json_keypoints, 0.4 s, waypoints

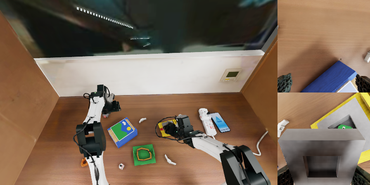R 376 -105 81, 57 34 -75, -15 -85 -50, 60. L 499 260 134, 31 -26 -91, -1 -96 27, 72. Camera -49 68 882, 69 2 -72, 0 -100 -3
{"right": {"points": [308.2, -145.7, 171.3, 382.2, -70.6, 101.5, 370.4, -138.5, 61.4]}, "left": {"points": [461.6, 290.5, 243.6, 498.4, 215.4, 146.2, 499.5, 303.6, 121.6]}}

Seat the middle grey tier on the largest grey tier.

{"right": {"points": [330.2, -136.3, 181.1, 403.8, -78.0, 99.0, 379.0, -132.5, 66.4]}, "left": {"points": [470.3, 337.8, 211.1, 508.6, 276.0, 105.4, 520.1, 365.6, 96.2]}}
